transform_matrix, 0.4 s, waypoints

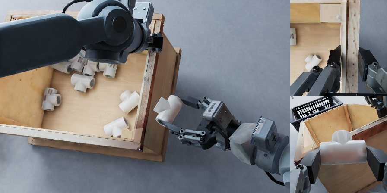R 313 10 392, 43 79 -44, 84 -53 -14, 60. L 473 38 332, 19 -32 -93, -15 -95 29, 20. Camera 131 63 1330, 22 0 -98, 0 -100 0
right matrix: 0.345 0.836 0.427 0.313 0.307 -0.531 0.790 0.010 0.887 -0.142 -0.440 0.392; gripper: 0.060
left matrix: 0.970 -0.146 0.195 0.473 -0.079 -0.946 -0.316 0.038 0.231 0.291 -0.929 0.332; gripper: 0.020

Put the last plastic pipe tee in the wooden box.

right matrix: 0.363 0.796 0.485 0.308 0.305 -0.593 0.745 0.061 0.880 -0.123 -0.458 0.419; gripper: 0.019
left matrix: 0.968 -0.148 0.202 0.470 -0.091 -0.960 -0.264 0.022 0.233 0.237 -0.943 0.316; gripper: 0.000
